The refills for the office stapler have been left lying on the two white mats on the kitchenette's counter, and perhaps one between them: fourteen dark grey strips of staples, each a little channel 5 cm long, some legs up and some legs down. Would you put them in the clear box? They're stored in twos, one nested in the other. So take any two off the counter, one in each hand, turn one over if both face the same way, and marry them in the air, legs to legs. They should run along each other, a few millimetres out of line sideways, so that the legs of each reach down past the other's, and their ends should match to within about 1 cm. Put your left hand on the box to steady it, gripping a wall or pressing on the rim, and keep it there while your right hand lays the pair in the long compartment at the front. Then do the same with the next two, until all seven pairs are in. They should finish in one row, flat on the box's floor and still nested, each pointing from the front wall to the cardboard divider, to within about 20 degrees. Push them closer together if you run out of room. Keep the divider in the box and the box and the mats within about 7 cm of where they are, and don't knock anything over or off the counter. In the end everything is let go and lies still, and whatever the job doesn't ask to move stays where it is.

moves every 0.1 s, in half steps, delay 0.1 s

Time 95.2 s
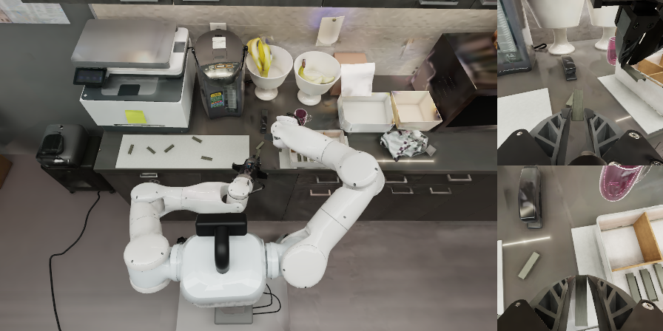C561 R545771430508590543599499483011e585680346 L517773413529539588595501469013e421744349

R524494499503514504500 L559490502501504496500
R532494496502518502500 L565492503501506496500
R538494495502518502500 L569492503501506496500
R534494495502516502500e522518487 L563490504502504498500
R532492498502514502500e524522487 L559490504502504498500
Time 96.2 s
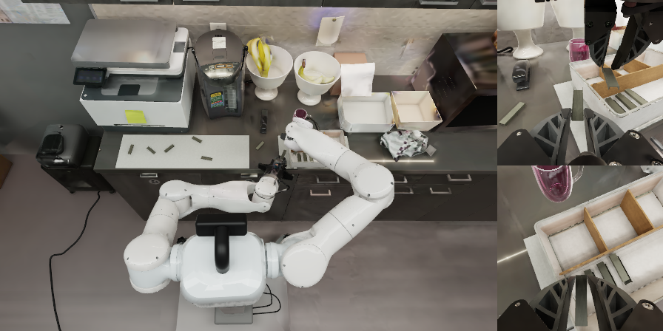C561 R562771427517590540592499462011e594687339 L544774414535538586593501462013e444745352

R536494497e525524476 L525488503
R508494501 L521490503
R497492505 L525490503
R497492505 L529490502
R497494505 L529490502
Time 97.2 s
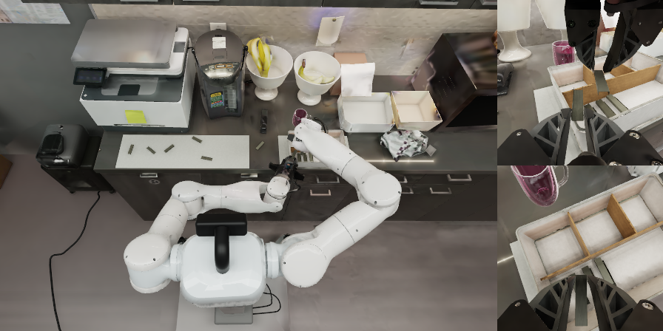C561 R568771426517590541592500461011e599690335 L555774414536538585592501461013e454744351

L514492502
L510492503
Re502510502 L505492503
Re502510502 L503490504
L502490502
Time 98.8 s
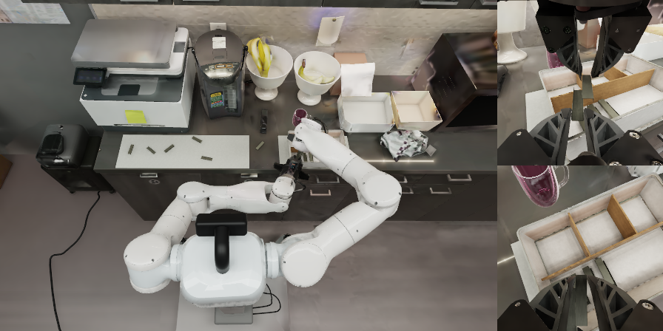C561 R568770426517590541592500461011e599691335 L560773414536537586592500461013e459743350

L517504494
L516498498
L510494503
L505490505
L505488505
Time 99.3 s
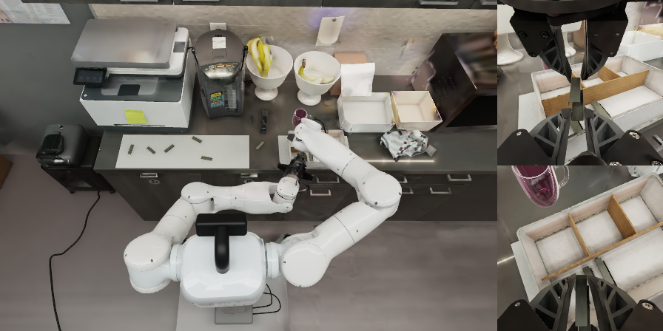C561 R568770426517590541592500461011e599691335 L563772414536537586592500461013e462743349

L503492506
L501496508
L501498508
L501498508
L501500506
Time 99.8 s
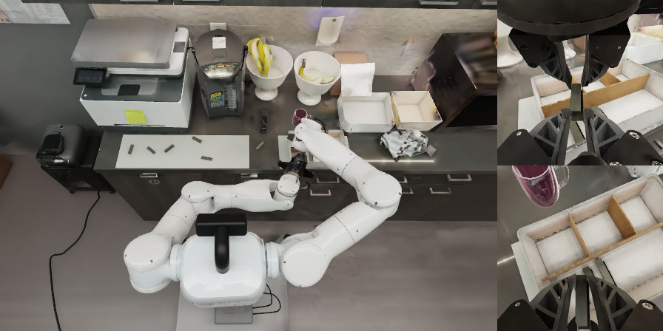C561 R568770426517589541592500461011e599691335 L563771415536537585592500461013e463742350

L499500504
hold
hold
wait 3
R500500498498500500511
R502500500500500500511
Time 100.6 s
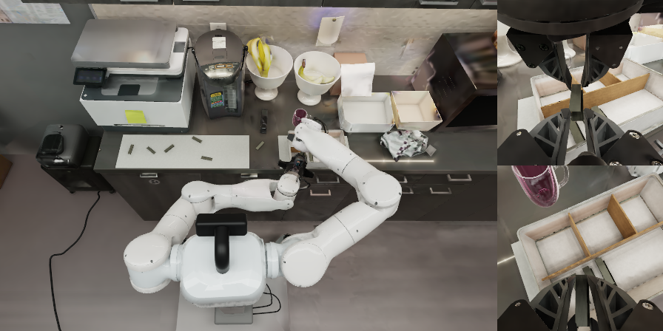C561 R568770426517590541592500461013e599691335 L563771416536538585592500461013e463741350

R501502496491502505507
R501504492479502511500
R504498497483502508500
R504496501491502505500
R502498502496500503496e502516502
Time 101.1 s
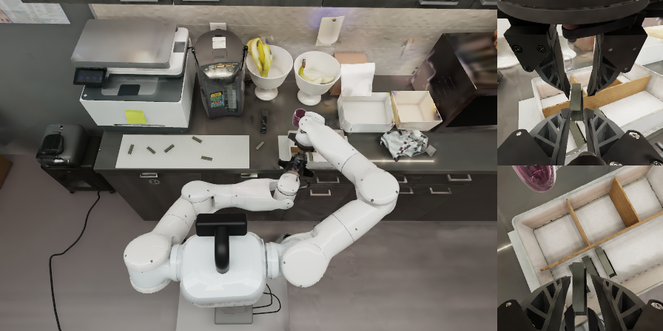C561 R567771423511595530592501461021e598691337 L563770416536537586592500461013e463741350

R505498503e506518499
R503500504500502502490
R504500501500502500492
R506498501500502500495
R504498501500500500495
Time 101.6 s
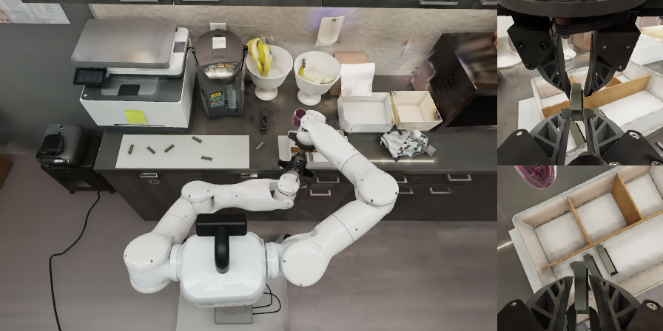C561 R567772423510595528592502461015e598692337 L563770416536537585592500461013e463741350

R504498501500500500495 L500500500500500500514
R504498501502502500505
Re502510500 L500500500500500500496
R494500499 L500500500500500500489
R494502499 L500500500500500500493
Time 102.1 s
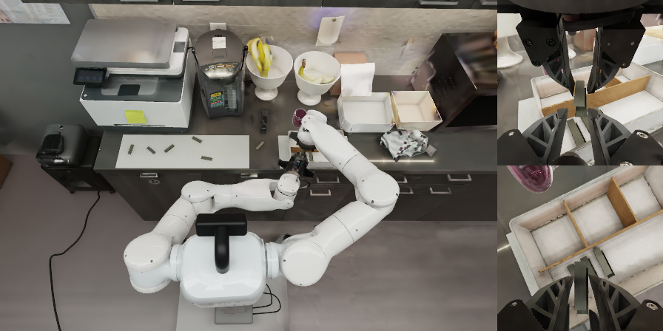C561 R568771424511595529592502460015e598693337 L563770416536537585592500461018e463741350

hold
hold
hold
L500500498500500500515
L497500494500500500515
L494500489500500500509
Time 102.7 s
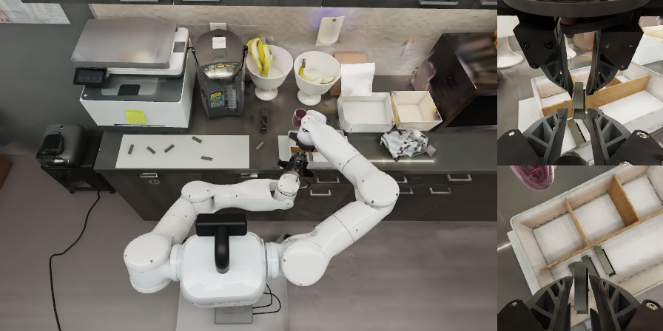C561 R568772424510595529592502460015e599694337 L563770416536537586592500461024e463742350

L494500483
R516500502498482498500 L494510487502496500500
R533500504498466498500 L495518493504492497500
R551504505498464500500e525524472 L497524494504492497486
R559506504498464500500e523526473 L499522494504492497486
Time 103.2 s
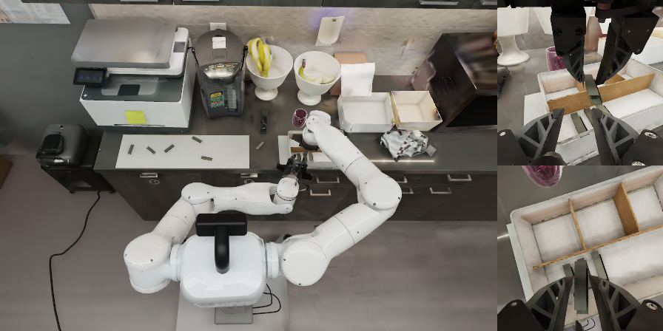C561 R572772424506595529597500477015e600695335 L561772414533535588594500465027e463743349

R557510504498464500500 L501524494502494500492
R555512505498464500500 L503528495
R543530502498480502500 L504518497
R536546499 L502508498
R516556498 L501508496
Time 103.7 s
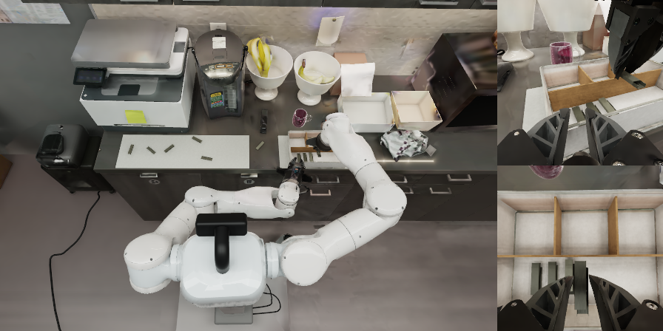C561 R584776425498596529600501504015e603697331 L561776414529533590595500469016e465745347

R508556497e493498511 L501508496
R504534497e491488509 L501506496
R508526499 L501506496
R505526503 L501506496
R502524500 L501506496
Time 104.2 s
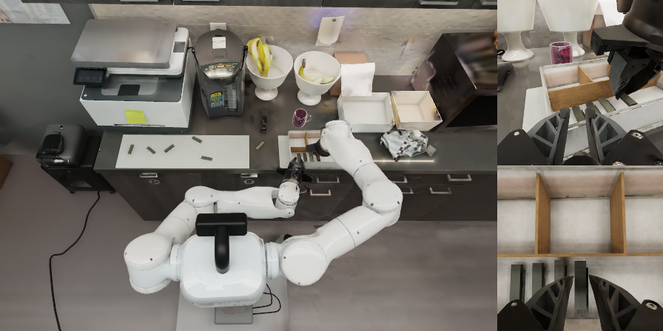C561 R585786425498596529600501504015e602698333 L561776414529533590595500469016e465745347

R502518498 L501506496
R502514502e493488509 L501506496
R502510500500500498514e493488507 L501506496
R506502499500500498506 L501506496
L501506496
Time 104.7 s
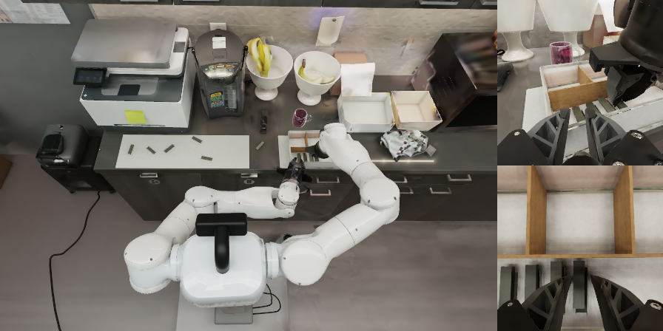C561 R585790426499596529600500504021e601697334 L561776414529533590595500469016e465745347

L501506496
L501506496
L501506496
L501506496
R502496498 L501506496
R500490500 L501506496
R498484502 L501506496
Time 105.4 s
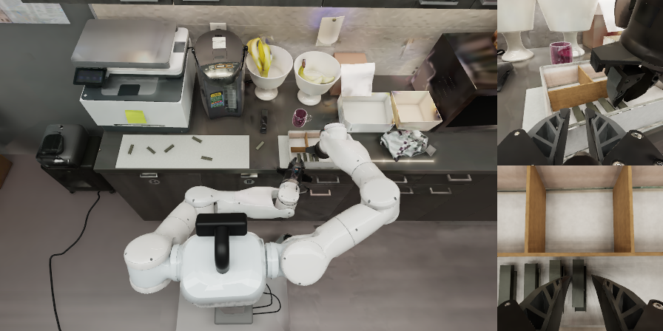C561 R585790425499596528600500504021e601697334 L561776414529533590595500469016e465745347

R497480505 L501506496
R497480505e494478501 L501506496e499510492
R497482505e492474503 L501506496e499512492
R501488504 L500506498
R498494502 L500506498
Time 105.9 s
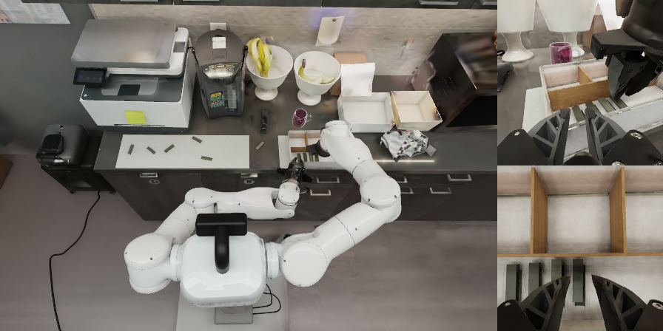C561 R586786425499596528600500504021e601693334 L561776413529533590595500469015e465746346

R496496503 L500506498
R496496503 L500506498
R497496505 L499506496
R497496505 L499506496
R496496503 L500506498
R498496502 L500506498
L500506498
L500506498
L500506498
L500506498
L500506498
R500484500 L500500500
R500470500 L500494502
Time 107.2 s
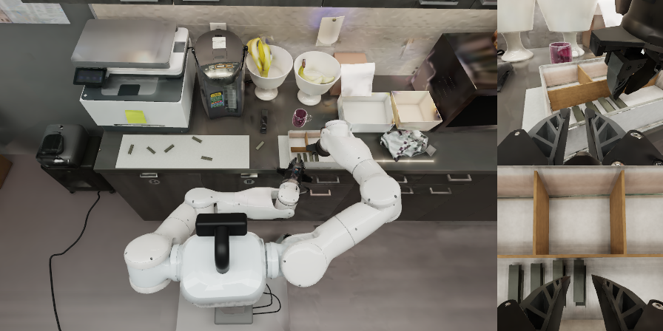C561 R585785425499596529600500504021e601693334 L561776413530533590595500469015e465746346

R500460500 L496480501
R500458498 L492464501
R496460499e495470495 L463464507504498497500
R492466501e492466497 L437474513506496497500
R498474498 L431486515504494499500
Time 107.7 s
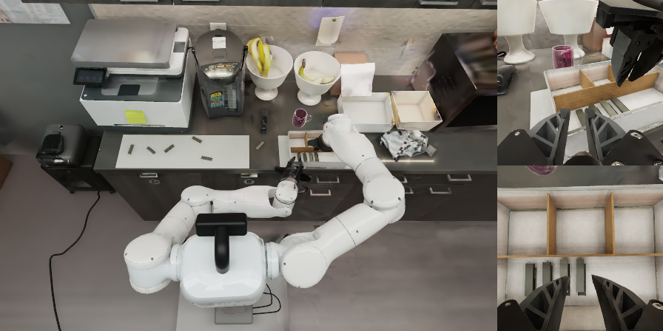C561 R585776425498596529600501504021e600689332 L557773413530534589595500468015e460746348

R494480499 L431488513506494497500
R486482500 L429490512508494497500
R480482501e485470506 L421496513508492497500
R488488500e483468506 L450496507504494497500
R490494499 L448496507504494497500e462516491
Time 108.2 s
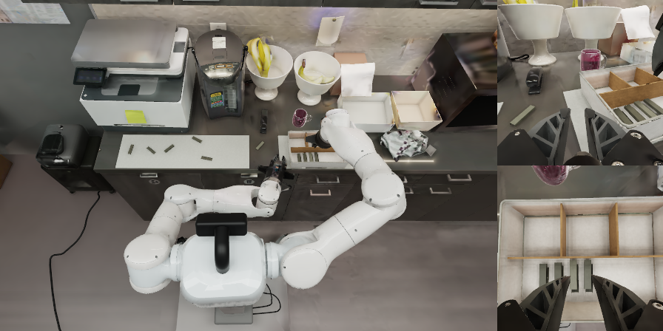C561 R581770426498596529600501504021e598683333 L540772415526530592596500473015e446748349

R484498500500502498500 L436494507508492497500e452520486
R474494503 L421500511508488497500
R484496500 L451498509506492497500
R484500502498502500500e479476511 L450496507506492497500
R478502503e472472516 L436494507509490495500
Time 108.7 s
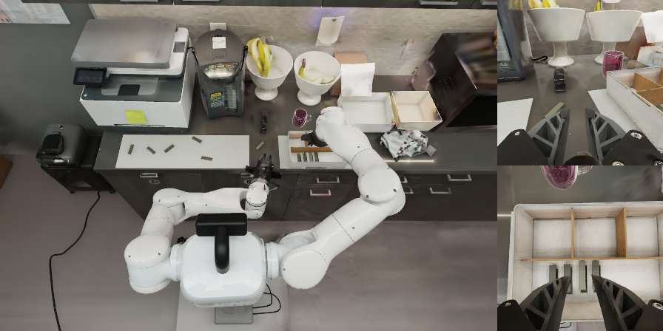C561 R577769426498596529600501503021e595680334 L527773416521526594598499479015e436752347

R480500505500504498500 L421498511509486495500e450518476
R490502501 L450498507506490497500e471520478
R484504500500502498500 L450498507505488495505
R478504503500504500500 L436492507507486493505
R472504502498504500500 L420496509507484493500
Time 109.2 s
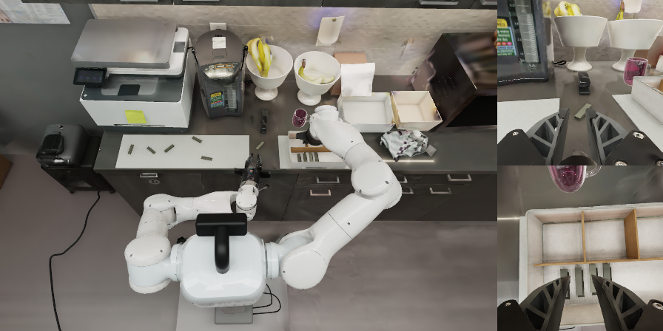C561 R572768428500596529600500500021e590675337 L512774416513520597599496487018e427755342

R486504500e479484511 L449494509505490495500e474518475
R484504502500504498500e477484511 L449494509505488495500e480522468
R484504504500508498500 L434496507505484491500
R474504503500508500500 L420498509507480491500
R484504502 L448494507505488495500
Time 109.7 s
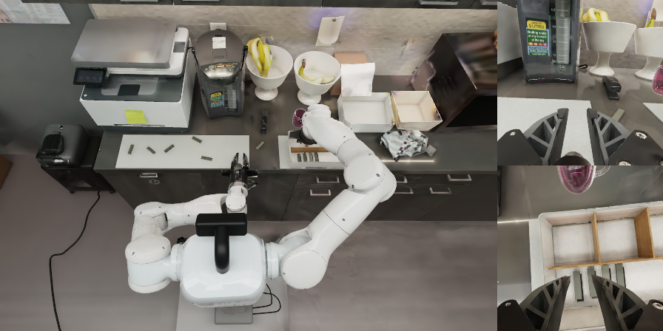C561 R566769429501596529600501495021e586673340 L497774418502515599600491499020e420758336

R482504500498504498500 L450494507503488495500e484516470
R478506501498508498500 L437492509503484494500e479520463
R475504505500508500500 L422500506501482492500
R486502504 L450494507503490494500
R484502504500506500500 L446492507503488495500
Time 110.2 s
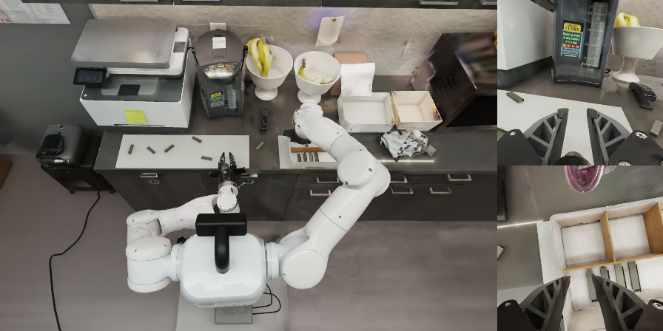C561 R561769429503596528599500489021e582672343 L483775419492514599599487510020e414761329

R478504505500510500500 L434492507501484494500e484512468
R473506506498512500500e496518515 L420494509501482492500e480516460
R486504504498508498500e509524509 L450496505501488494500
R480504505500508500500 L448494507499488496500
R475504505500512502500 L434494507499486494500
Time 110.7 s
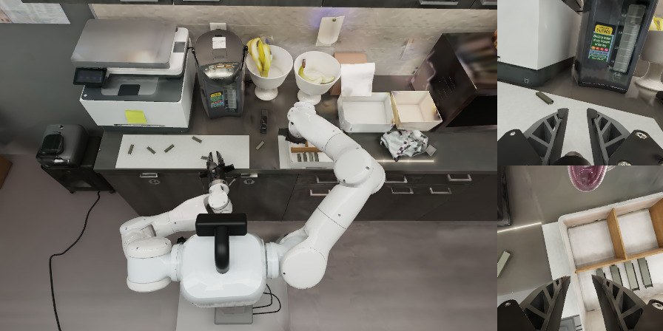C561 R556770430505596527598500481021e580674346 L469776419482515597596483521020e410763323

R472504504500512500500 L418492509499482492500e482506470
R486504504500508500500e509526509 L448492507499488496500e496514470
R484504504500508500500e514536510 L448494505497488496500
R475506505498514502500 L436496505495484495500
R466506505498514502500 L420492509495480495500
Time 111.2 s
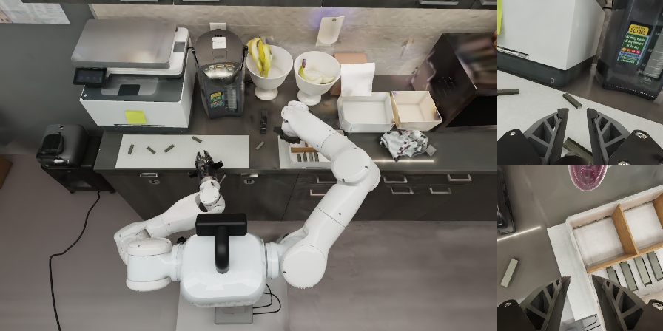C561 R551771431508596526596500471021e580679348 L454777420472520594593480532020e407764318

R467508507500516502500 L420492509493480493500e491504481
R467508507500518502500 L420492509491480493500e497508480
R470508504498514502500e496544519 L436494505493482495500
R466510505498514502500 L438492504491480495500
R461510507498516502500 L428496506485476496500
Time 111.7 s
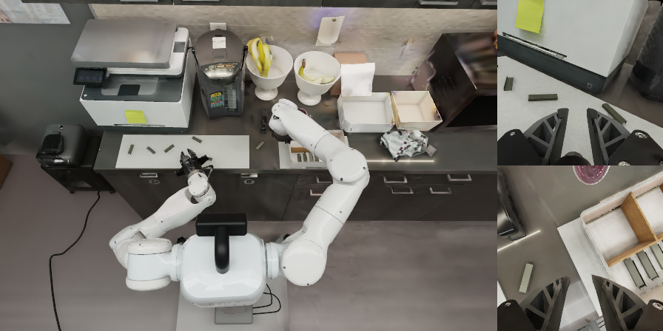C561 R544772433512596525591500458021e579688353 L437778421459530586585479548020e405764315

R472508504498510500500 L449488509492484497500e516512498
R474510503500510500500 L455486510492484499500e526516498
R469512506500514500500e480538519 L446498503485478496500
R456514506498514500500e473546522 L438494506483476496500
R456516506498514502500 L443488510484478500500
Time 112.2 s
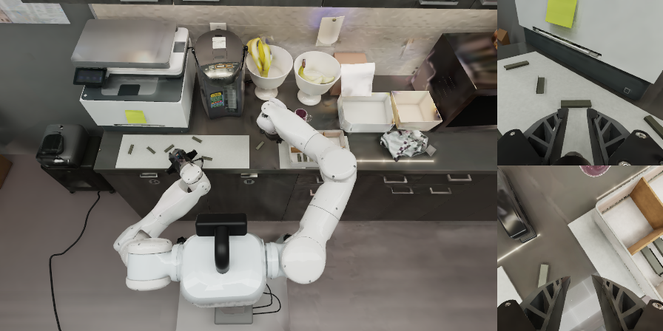C561 R535774434515596523585499447021e573695358 L423779422446543572575487564020e409766316

R459514508500512502500 L451490509486480500500e564528508
R465516507500510502500 L458496506488482498500
R469516506498508500500e472540514 L464506503488486498500
R471516506498506500500e472546514 L464502503490486499500e549514507
R469520506499506504500 L466500503494488499500e543510506
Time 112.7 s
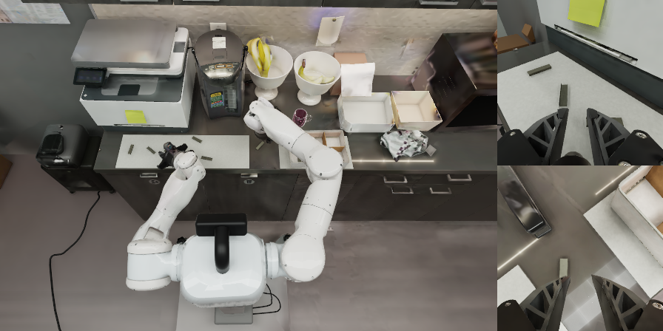C561 R525778436516596521580500440021e565702362 L410779423435551556565499576020e420770319

R475516507 L474504503495492497500
R487520512 L475508505
R496522513 L477508507e522508495
R503520510e488530504 L476506505e529510492
R503518508e490530501 L486512502
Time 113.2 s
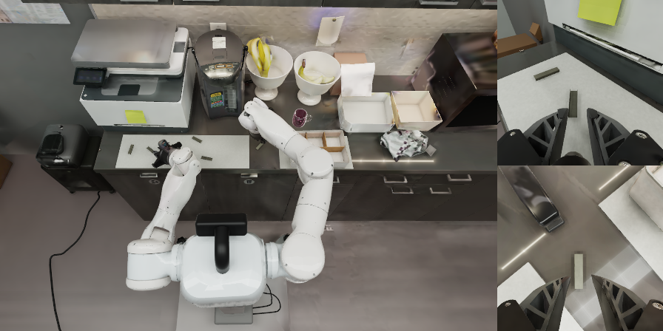C561 R522781439516596521579500439021e560706364 L405782424434553554563500577020e426771319

R494518503 L486508502
R497514506 L484506504
R501514508 L482504502e528508496
R501514506 L482502502e536508495
R502510502 L496508499
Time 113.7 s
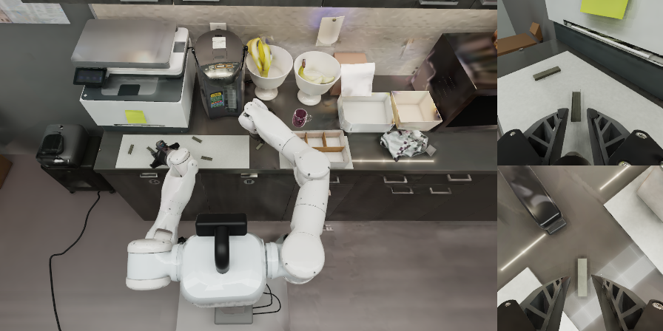C561 R521785440515597521579501438021e558710364 L403784425434553554563500577020e429772318

R502506500 L496500501
R502504500 L494494501
R504504499 L494494501
R502504500 L496494501
L496492501
L496494501
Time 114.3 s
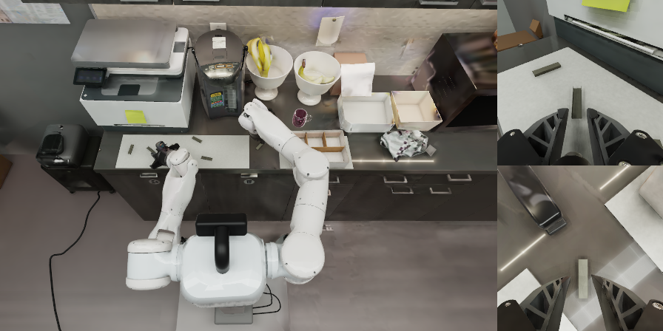C561 R521785440515597521579501438021e558710365 L402785425434553553563500578020e431773317

L498496502
L498496500
hold
hold
hold
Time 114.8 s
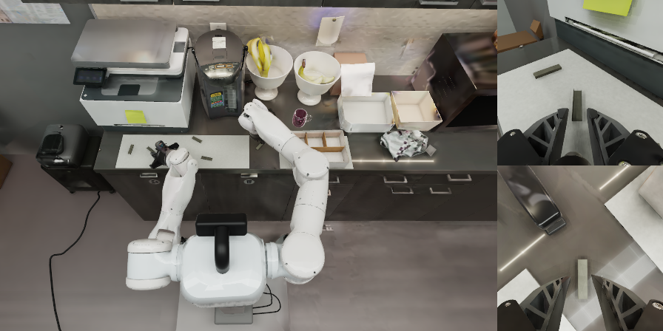C561 R521786440516597521579500438021e557711365 L402785425434553553562500578020e431773318

hold
R509512507500502498500 L494514503
R518526514 L489528506
R518528512 L488532504
R513524508 L492528501e513504494
R505514503500500500494 L496516501e520504495
R502508500500500500494 L504514499
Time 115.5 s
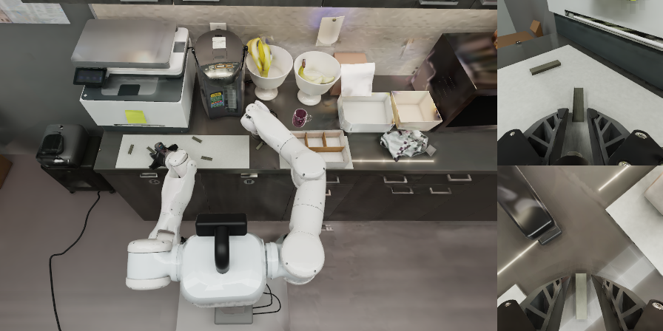C561 R524791443517596520578500438020e556713365 L400789426434552553562500578020e431773317

R500502500500500500490e500514498 L502508500498500500489
R500502498498502500492e500514498 L502508500498500500489
R497502496 L502506500498500500494
L502506500e518504498
R502488498 L506482499e524502501
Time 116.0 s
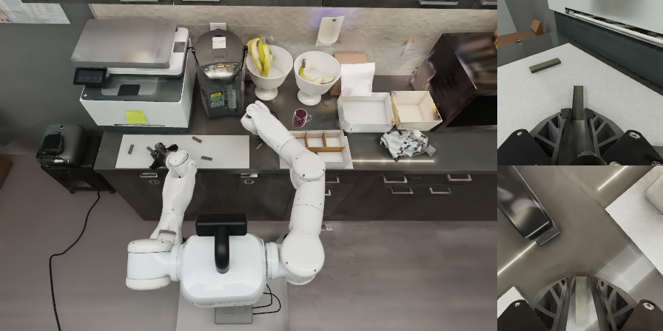C561 R524791443517597520578500437012e556714365 L400790426433552553562500578013e433773317

R502474498 L512460498
R504468499502500500506 L536452499502502500505
R506468501 L558460498502504500500
R508474499 L566470499502506500500
R508474497 L566478499502508500500e558502494
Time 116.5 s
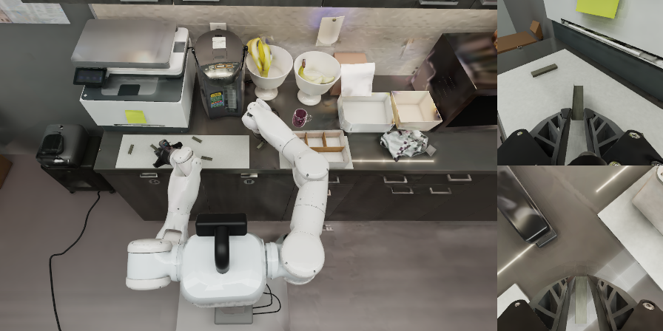C561 R526787442517596520578499437012e558712364 L408782425434553553563501578013e440773318

R510474497500498502500 L572484498500508500500e563502489
R512474496 L582496495499508496500
R508482499 L548494498
R508484499 L546492498500508500500
R512482496 L558490496500510502500e539500487
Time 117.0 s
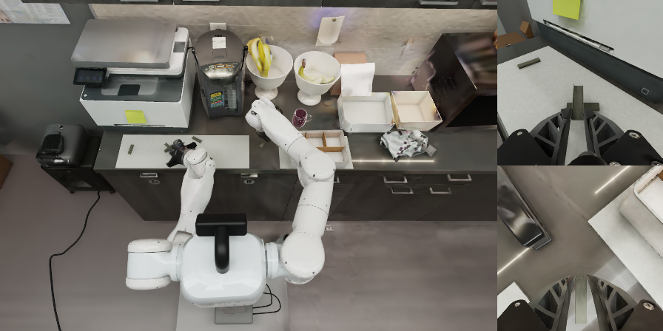C561 R529782441517597520579499438012e562710363 L423779424438553557568500574013e450774316

R516478496 L576488496500512502500e546498484
R508484499 L552496497500508498500
R508484499500498500500 L548494498500510500500
R514482496 L560490496500514500500
R518480496502498502500 L578488495500518500500
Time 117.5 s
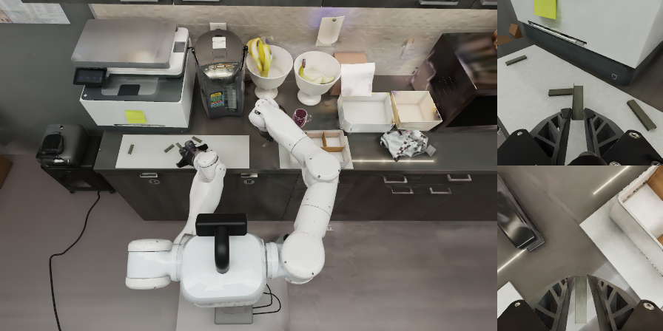C561 R532780439517597520579499439012e566709362 L437777424443553563574501567013e456773314

R510486497e515494494 L546492498502510500500e507500493
R510486497 L544492496500512500500
R514484496500498500500 L558490496500518502500
R512488498e510496497 L544492498500512500500e499502494
R512488498 L546494498500512500500
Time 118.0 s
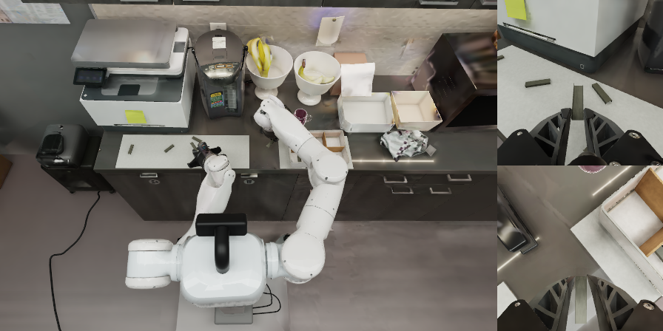C561 R536777438516597520580500440012e570708361 L451776423452553569582500557013e458774312

R508490499 L528490500502508502500
R514488498502498500500 L544490498502516502500
R506490499e510494497 L530494498500512500500e497502496
R512488498 L544492498500516500500
R516486496500498500500 L558488498500520502500
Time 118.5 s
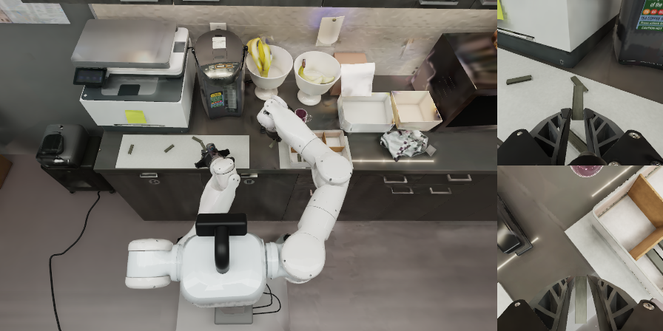C561 R538776437515597521581500441012e573707359 L461775422459553574588500548013e458774311

R514488498 L544490498502514502500
R514488498502498500500 L544492496502516500500
R516488496502496500500 L560492496500524500500
R522486495 L574490496500528500500
R512488498 L544492498500514500500
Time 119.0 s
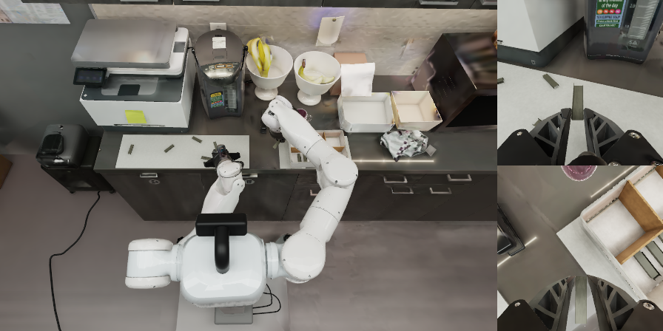C561 R542775435515597521582500443012e577706357 L475773421473553580595500532013e457774310

R512488498500496500500 L542492498502514502500
R518488496 L562492498502522502500
R524486495502498500500 L574494496500528500500
R512488498e511484492 L542494498500516500500e484498516
R510490499e511484492 L540492499502516502500e481498521
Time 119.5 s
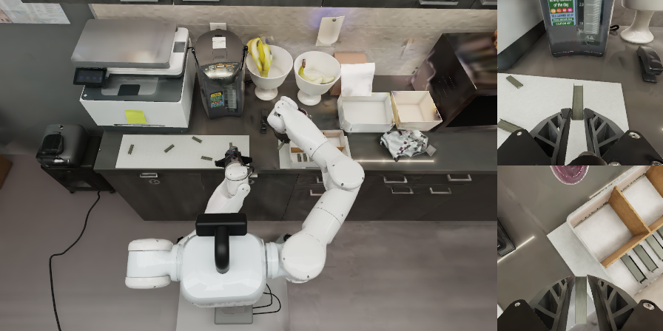C561 R546773433514597521583499445012e581705355 L490772420488554583599499514013e457774311

R520488497502498500500 L557492500503522504500
R524490495 L572494498502526502500
R514490498 L544494498502516500500
R512490498502496500500 L542496498500516500500e479494527
R518490496 L560500498500524502500e475490538
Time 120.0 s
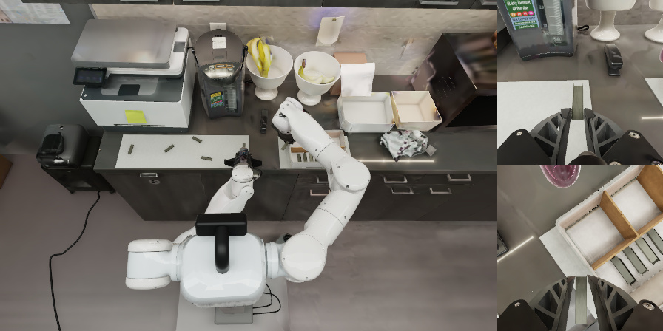C561 R550772432514597521584500446012e584703352 L503772419503554584600499497013e454774315

R524490495 L563494502505524503500
R524490495 L564498499502526502500
R527490494502498500500 L570500497502528502500
R522492497 L548498500502520502500e479484539
R522492497502498498500e513486488 L548498500500520502500e478480543
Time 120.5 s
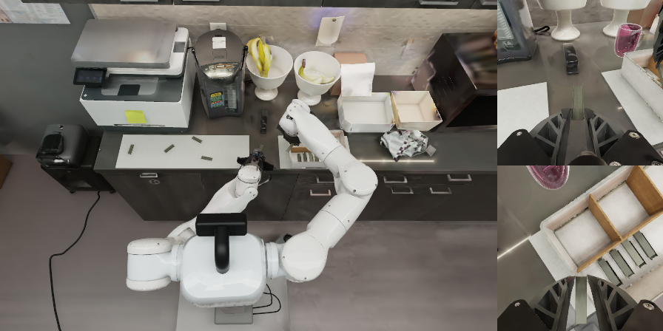C561 R556772429513597521585500447012e589703349 L520772417522553582597499475013e450771322

R525492495e514486486 L555496503503524504500
R531490494 L563498500502524502500
R525492495 L558500498502520500500
R537492489 L552498499502518500500e493474539
R554492483 L550496497502516502500e495470541
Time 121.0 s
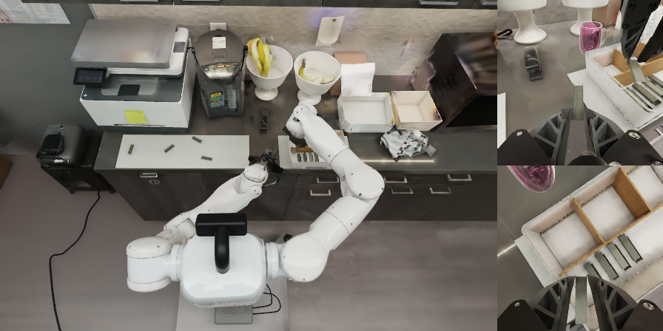C561 R562771427514597521585500448012e593701345 L535773416537554576590498457013e448767330

R537492491 L539494503505512503500
R510492501 L538496501502508502500
R499494504 L538496499
R501494506 L538494499502504500500e517482518
R501492506e498488500 L534496497e513480520
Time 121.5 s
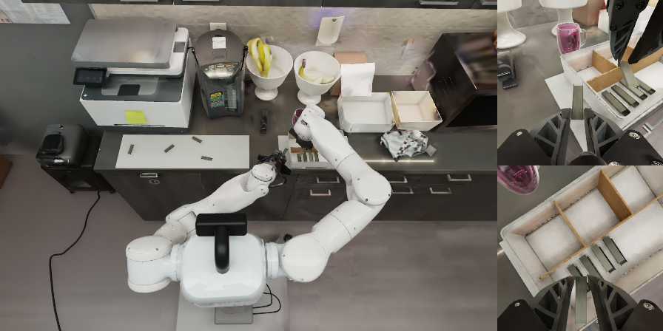C561 R568771424513597522585500448012e596701341 L544774416542554573587499450013e450762336

R503492506e498486500 L526494500
R503494504 L528496500
L528494498
L524494499
L522494499
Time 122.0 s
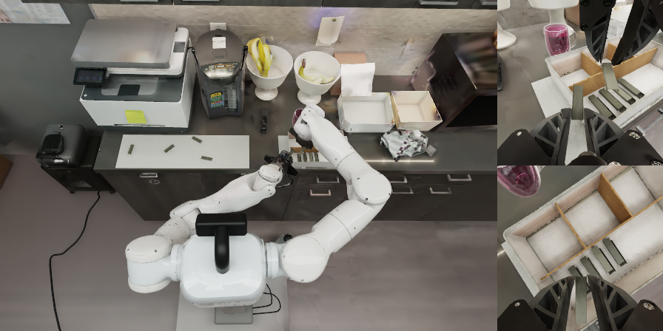C561 R568771425514597522585500448012e596700342 L551774416543554573586499450013e454759339

L518496500e508486513
L518494500e506484515
L516494502
L514496502
L510496501
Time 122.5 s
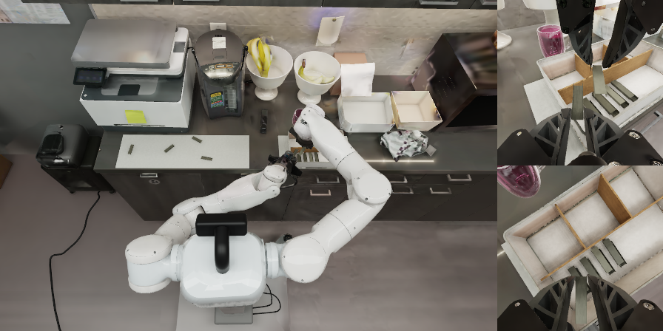C561 R568771425514596522585500448012e596700342 L554774415543553573586499450013e456757340

L504494501
L504494499
L504494499
L502496500
hold
